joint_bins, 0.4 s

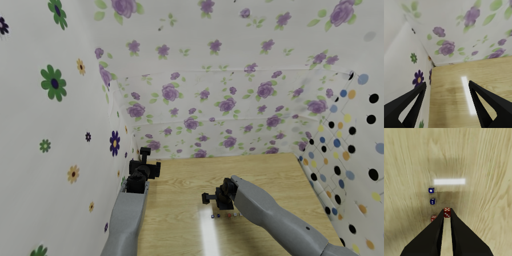R joints -17 -26 49 81 41 -31 68, 465 -76 49, -1 15 -99, 100 7 0, 13. L joints -5 8 -1 -98 0 41 1, 605 275 209, 79 6 -60, -4 -99 -14, 89. Torso joints -100. Base. Camera 156 60 930, 69 0 -73, 0 -100 0

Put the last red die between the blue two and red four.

138 120 126 139 128 127 124 24 128 128 128 128 128 128 128 252 128 128 128 128
